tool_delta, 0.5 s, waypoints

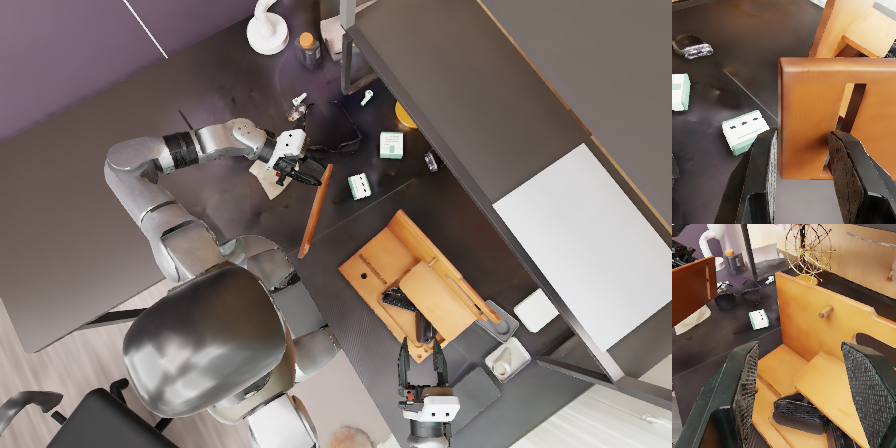R 138 638 -93, 2 21 98, 100 7 -3, 45. L -29 726 220, 85 42 -30, -25 -18 -95, 26. Camera 875, 0 99 17, 100 0 0

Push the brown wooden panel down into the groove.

R509487533515502497501 L512540561509532437474
